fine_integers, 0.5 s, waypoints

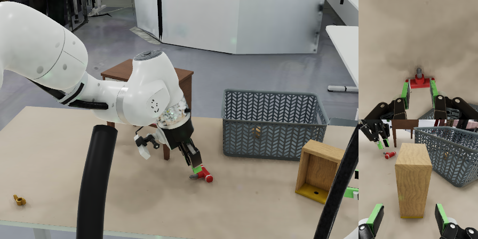R 449 -459 75, 48 84 -26, 86 -50 0, 79. L 515 -73 47, 16 -30 -94, 86 50 -1, 34. Camera -410 -157 671, 88 12 -46, 13 -99 0
44946,-45896,7496,-18213,-10475,-13977,7868,51481,-7324,4670,14132,24611,-2591,3413

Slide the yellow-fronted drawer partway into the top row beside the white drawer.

46800,-43353,4445,-18297,-10481,-13916,6587,51997,-8231,1434,14140,24566,-2687,5
